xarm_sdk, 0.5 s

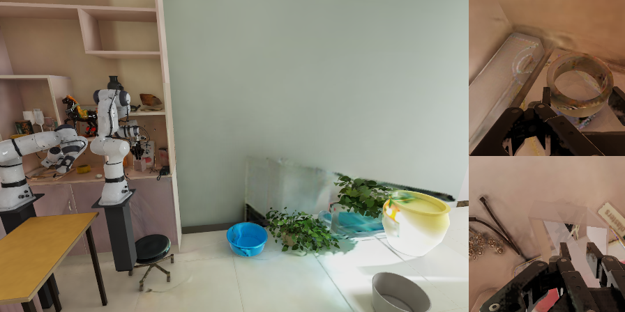R 503 -315 114, 5 -2 -100, 38 93 -1, 25. L 542 420 49, 61 53 -59, 50 -83 -23, 62. Camera -1484 -930 711, 95 -12 -29, -12 -99 0
right.set_servo_cartesian([502.7, -315.1, 114.2, -179.7, 3.0, 157.7])
right.set_gripper_position(242)
left.set_servo_cartesian([542.5, 420.3, 48.9, -158.8, -50.5, 14.3])
left.set_gripper_position(600)

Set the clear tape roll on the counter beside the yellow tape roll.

right.set_servo_cartesian([502.8, -315.2, 114.3, -179.7, 2.9, 157.7])
right.set_gripper_position(241)
left.set_servo_cartesian([516.4, 346.6, 68.1, -151.5, -48.4, 6.2])
left.set_gripper_position(391)
